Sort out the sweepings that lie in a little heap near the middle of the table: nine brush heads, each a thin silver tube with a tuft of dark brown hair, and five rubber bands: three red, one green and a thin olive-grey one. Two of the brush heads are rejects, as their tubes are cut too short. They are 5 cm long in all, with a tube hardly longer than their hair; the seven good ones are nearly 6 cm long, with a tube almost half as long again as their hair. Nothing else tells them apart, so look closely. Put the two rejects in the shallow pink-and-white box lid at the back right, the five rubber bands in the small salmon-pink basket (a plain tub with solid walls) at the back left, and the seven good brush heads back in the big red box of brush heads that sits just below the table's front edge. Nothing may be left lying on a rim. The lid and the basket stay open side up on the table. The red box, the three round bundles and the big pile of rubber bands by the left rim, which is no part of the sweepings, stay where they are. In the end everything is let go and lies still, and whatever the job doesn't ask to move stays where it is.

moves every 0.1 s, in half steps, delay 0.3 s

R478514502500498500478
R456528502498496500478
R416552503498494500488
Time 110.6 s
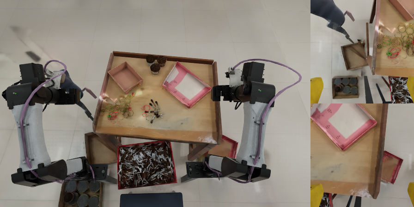C562 R579665350498586552600500503095 L411668344503587550600497500094

R392560501500494500500
R382564503502498500500
R384564509506502500500
R387564517506506500500
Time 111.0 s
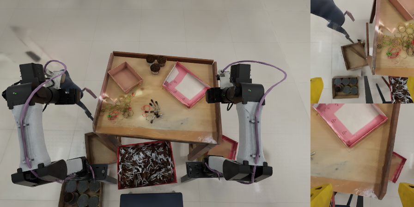C562 R569673350495588547600500510074 L411668344503587550600497500094

R387566519506506500500
R384568525506508502500
R382574526506506502500
R380576524504506502500
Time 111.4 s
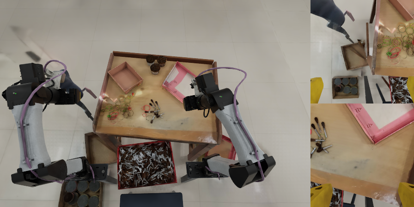C562 R549684348491589544598500519074 L411668344503587550600497500094

R378574524506504502500
R376574524506502504500
R375576522504500504500
R393564521504502504500
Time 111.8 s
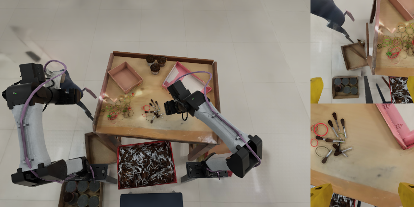C562 R528698349490590542597499524074 L411668344503587550600497500094

R407550519506502504500
R432518522508504505500
R450500524511504507500
R472490520508504505500
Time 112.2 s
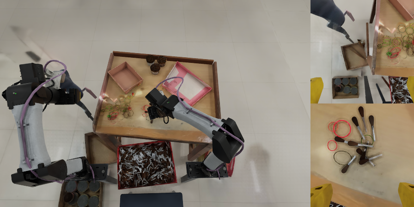C562 R507714349490592539596499529074 L411668344503587550600497500094

R487490515508504501500
R495492510506504500500
R497492510506504500500
R497492508
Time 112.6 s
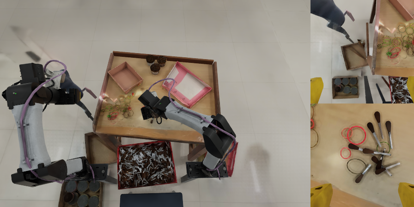C562 R499717351487591540596501529074 L411668344503587550600497500094

R497492508
R498494506
R498496504
hold
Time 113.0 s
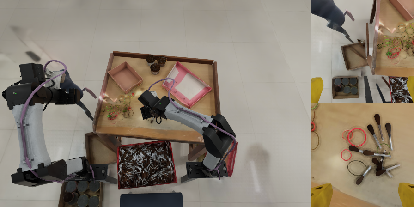C562 R499717352487590542596501528074 L411668344503587550600497500094

hold
hold
hold
hold
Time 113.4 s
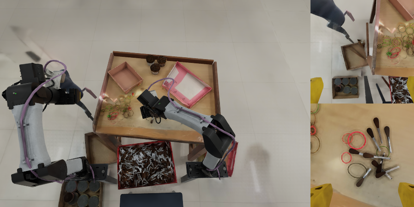C562 R499716352488589543596500527074 L411668344503587550600497500094

R506502500497486492460
R510502501497472486460
R518508505494446474460
R524514504491426465479
R531524506489412461489
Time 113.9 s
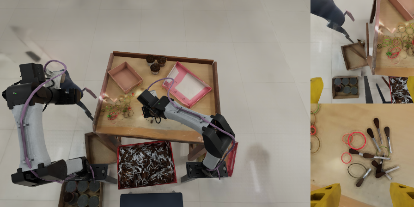C562 R499716352488589543596499529045 L411668344503587550600497500094

R532530501489402459500
R530536498487396461500
R528536498485394463500
R528538500485392467500
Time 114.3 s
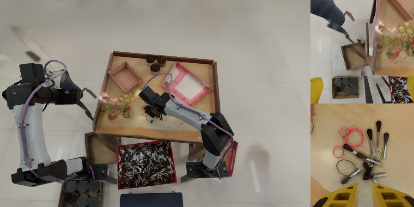C562 R502717354489592538581486557014 L411668344503587550600497500094

R528538500485390469500
R528536498484388473500
R526534496482388475500
R526530494482388477500
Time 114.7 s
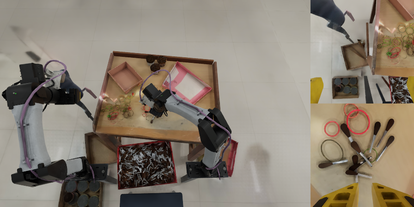C562 R507723355491595529543477587014 L411668344503587550600497500094

R526526494480388480500
R523518490481400485500
R519514488481412489500
R517510483483432493500
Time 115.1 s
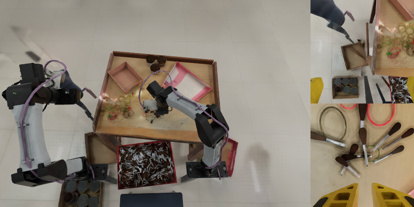C562 R513728357493598520492480598014 L411668344503587550600497500094

R512508479484448495500
R508508477486466497500
R506506479486480499500
R506508479486488501500
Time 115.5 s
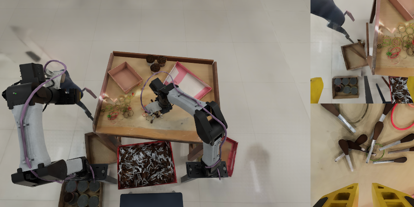C562 R516729359493599514457485589014 L411668344503587550600497500094

R507506481486492501500
R507508481488496501500
R507508481488496503500
R507506483490498503500
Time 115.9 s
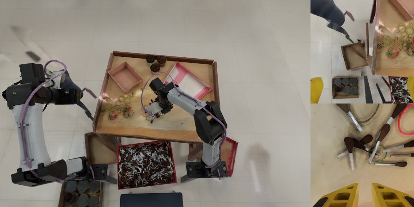C562 R516729359494599512446486583014 L411668344503587550600497500094

R505506486492498501500
R505506488494498498500
R503506490
R502504494
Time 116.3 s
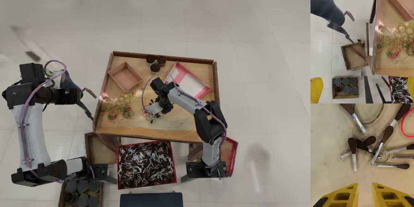C562 R516729358492599509445488583014 L411668344503587550600497500094

R502504496
R502504498
R502504498
hold
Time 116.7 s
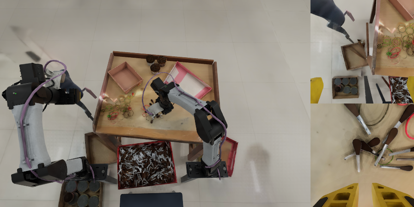C562 R517729357492599507445490583014 L411668344503587550600497500094

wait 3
R500522500496498496500
R500542498491496493500
R500552498489496493500
R498548500491496493500
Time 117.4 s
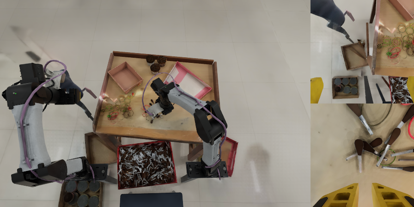C562 R517730357493600506445491583014 L411668344503587550600497500094

R494532506496498496500
R493522509498498498500
R493516513
R493520511498498498500
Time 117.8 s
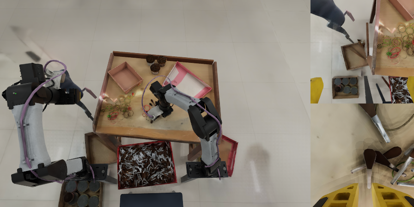C562 R518737355498600499443500582014 L411668344503587550600497500094

R493526511
R495530508
R495530508
R495530508
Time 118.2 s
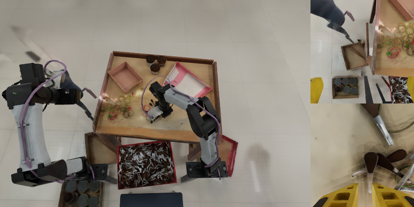C562 R518739355499600497443502582014 L411668344503587550600497500094

R494530506
R494530506
R494530506
R496530506
R496530506
R496530506
R496530506
R496530506
R496530506
R494530506
R494530506
R494530506498500498486
R496530506498500498486
R500530502
R502530500
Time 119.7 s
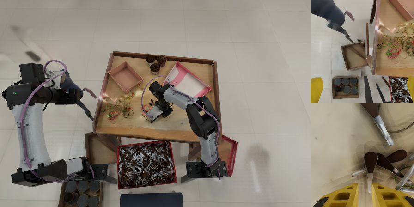C562 R518739355499600497443502582009 L411668344503587550600497500094

R500530500
R500530500
R500504500502500502500
R500478500508500505500
R500448498515500511500
R500416500521500516500
R498402504524500518500
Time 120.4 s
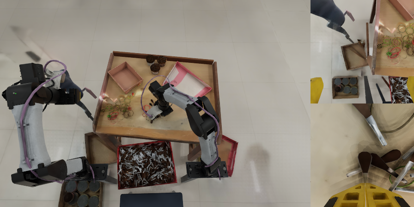C562 R517739356499600497443502582000 L411668344503587550600497500094

R491400513526500518500
R491430511519500513500
R494462504511500507500
R498478504506500506500
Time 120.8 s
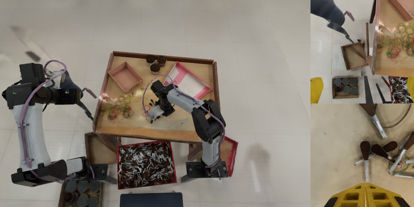C562 R518732355494600504443493582000 L411668344503587550600497500094

R498478504506500506500
R498478504506500506500
R494476506508500505500
R494476506506500506500
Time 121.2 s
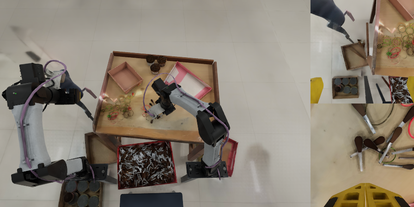C562 R518728356492599507443489582000 L411668344503587550600497500094

R496480506506500504500
R496488504
R496494504
R498498504
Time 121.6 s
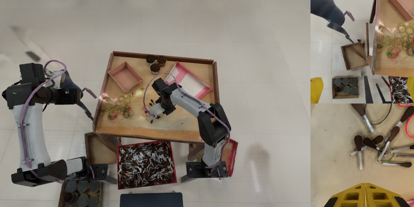C562 R518726356491599509443487581000 L411668344503587550600497500094

R498498504
R498498504
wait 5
R500524502496496496517
R504550500489492491517
R504564500487490489513
R504574500483490487500
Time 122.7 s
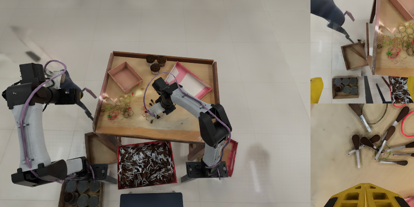C562 R517725356490599510443486581002 L411668344503587550600497500094

R504572498483494487500
R502566498485494489500
R504556498487496491500
R504552496487498491500
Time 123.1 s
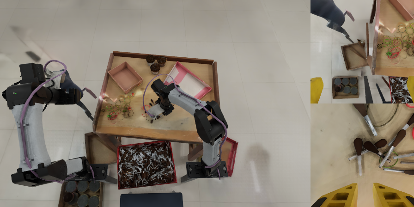C562 R517730356492600506440490580017 L411668344503587550600497500094

R506546494487498491500
R506542494489498491500
R509542489489498491500
R509540487489498491500
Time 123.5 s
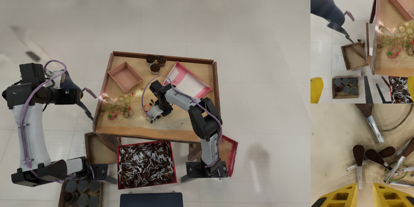C562 R517737357496600502439496579017 L411668344503587550600497500094

R509536489489498493500
R509532489489498493500
R511532489489500493500
R511532487489500493500
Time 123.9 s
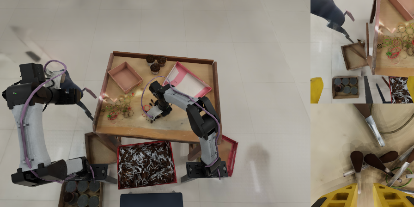C562 R517739357497600500439498579017 L411668344503587550600497500094

R511532485489500493500
R511532485489500493500
R511532485489500493500
R511530485491500493500
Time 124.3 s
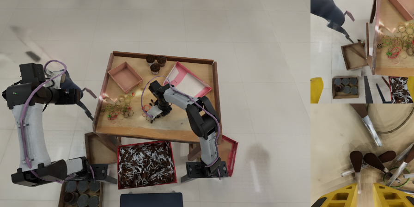C562 R516739357497600500438498579017 L411668344503587550600497500094

R511530485492500495500
R511530485492500495500
R511530485492500495500
R511530485492500495500
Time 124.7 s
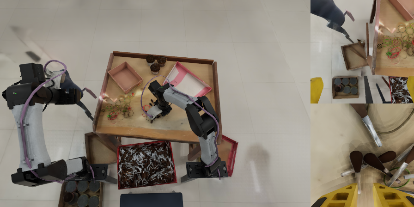C562 R516739357498600499438499579017 L411668344503587550600497500094

R511530485492500495500
R511530485492500495484
R511530485492500495484
R507530489494500496495
R504528494
R506530494
R506530494
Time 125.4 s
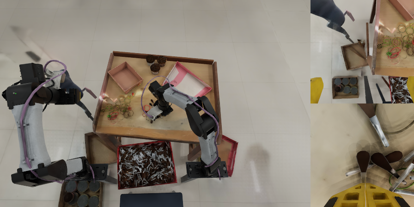C562 R517739356499600497438502579000 L411668344503587550600497500094

R506504494502500502500
R506478494508500505500
R506446494515500511500
R506416494521500514500
R502402498523500516500
R496400504524500518500
R498430502517500513500
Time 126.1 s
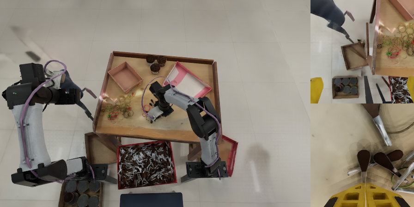C562 R518739356498600499438500579000 L411668344503587550600497500094

R502462498509500507500
R504478496504500504500
R504480496
R504480496504500504500
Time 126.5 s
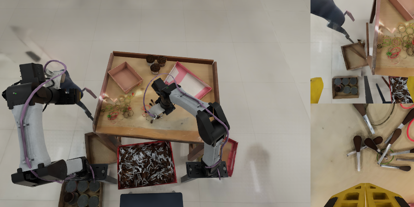C562 R517728356491599508439488578000 L411668344503587550600497500094

R504480496
R502480498504500504500
R500480500506500504500
R500486500
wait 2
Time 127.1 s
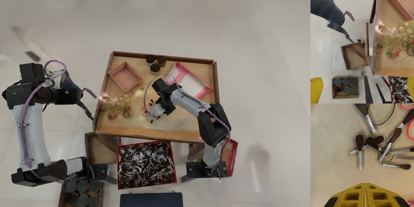C562 R518727356491599509439487578000 L411668344503587550600497500094

R500504500
R500504500
hold
hold
hold
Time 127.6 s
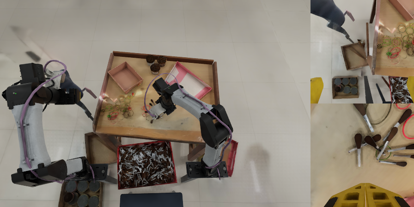C562 R518725355489599511439485578000 L411668344503587550600497500094

hold
R498522502494498496519
R496542504489498493519
R496562504485498489514
R496574504483500487500
R494564506485500489500
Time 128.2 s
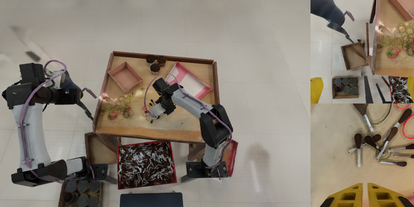C562 R518725356490599510439485578012 L411668344503587550600497500094

R495550508489500493500
R493536509492500495500
R494530506494500496500
R494526504494500496500
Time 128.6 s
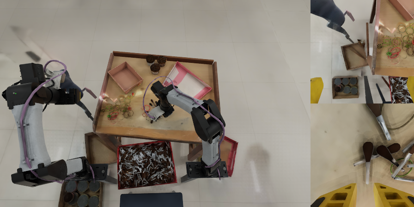C562 R519736355496600502438496579019 L411668344503587550600497500094

R496524504494500496500
R496518504
R496514504
R496510504
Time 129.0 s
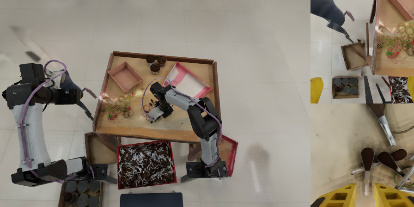C562 R518739355498600499438499579019 L411668344503587550600497500094

R496508504
R496508504
R496510502
R498510500
R502506498
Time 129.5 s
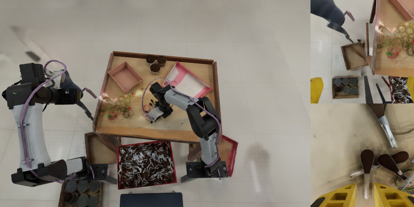C562 R518740355498600499438500579019 L411668344503587550600497500094

R502506496
R502506496
R502506496
R502504496
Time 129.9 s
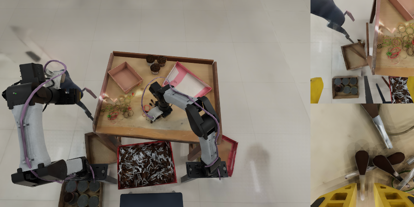C562 R518741356499600498438500579019 L411668344503587550600497500094

R502504496
R502504496
R502504496
R502504496
R502504496
R504506494
R504508494
R504512494
R504514494
R504514494
R504514494
R504514494
R504514494
R504514494
R504514494
R504514494
R504514494
R504514494
R504514494
R504514494
R504514494
R504514494
R504514494498500500482
R504514494498500500482
R507514489498500498494
R507514489
R507514489
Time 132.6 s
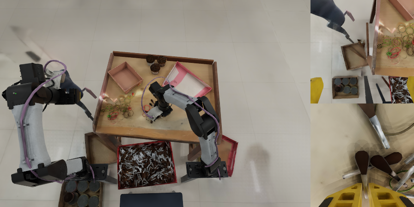C562 R517741357498600499438500579006 L411668344503587550600497500094

R507514489
R505492492500500500496
R506472494504500504496
R506440494513500509496
R505408492521500516496
R500392498526500518496
R491386511530500522496
R489414515524500518496
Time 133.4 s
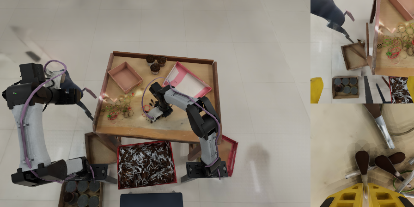C562 R518741356498600499438500579005 L411668344503587550600497500094

R493446509515500511496
R494464506511500507496
R494468506509500507496
R494468506509500507496
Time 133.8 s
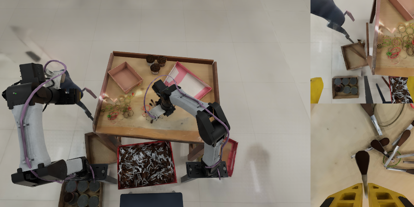C562 R518730355492599507438489578005 L411668344503587550600497500094

R494466506509500507496
R494468506509500507496
R496472506508500505496
R496482504506500504496
R498494504
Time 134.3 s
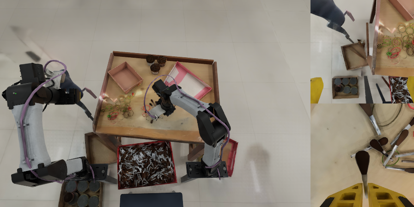C562 R518729355491599508438489578005 L411668344503587550600497500094

hold
hold
hold
hold
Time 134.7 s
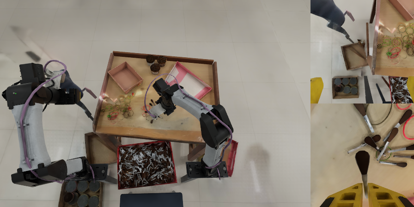C562 R518725356489599511439484578005 L411668344503587550600497500094

R492500477500494498496
R486500449498488496496
R476494402495480492496
R465484366493474491496
R464482346493472489496
R469486342491474485496
R477508343489476483496
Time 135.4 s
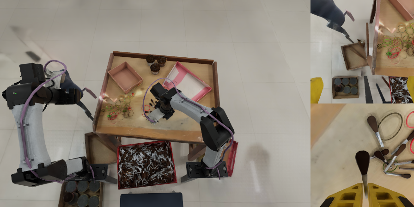C562 R516726350489599509435486574005 L411668344503587550600497500094

R482524347488478481496
R487562365491482483496
R489588383493486485496
R491622418495492490496
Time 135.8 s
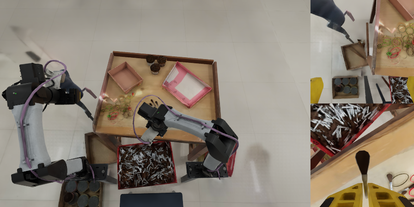C562 R506724321492600503418491557005 L411668344503587550600497500094

R486648445496498494496
R483666469
R478668482500502504496
R473642492501502508496
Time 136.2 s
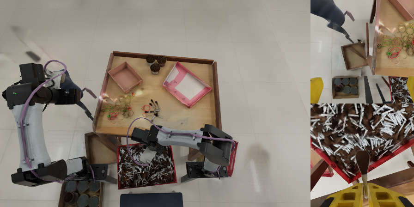C562 R505737302500600498411501546005 L411668344503587550600497500094

R472620496501502510496
R472582500503502512496
R480560500501502510496
R490536497
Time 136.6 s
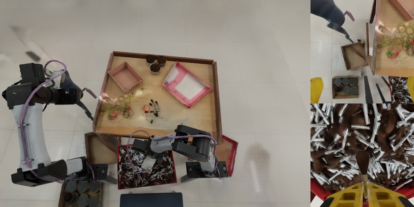C562 R506762298504600497411505546005 L411668344503587550600497500094

R496524494
R503518492
R511516491498502494496
R513516491497502492496
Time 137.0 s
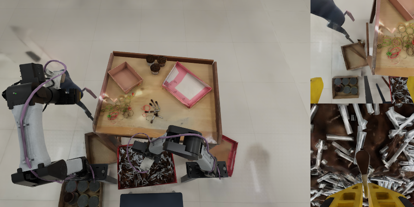C562 R503769299499600498411500546005 L411668344503587550600497500094

R515516489497502492496
R513514491498502494496
R507508493
R506502498
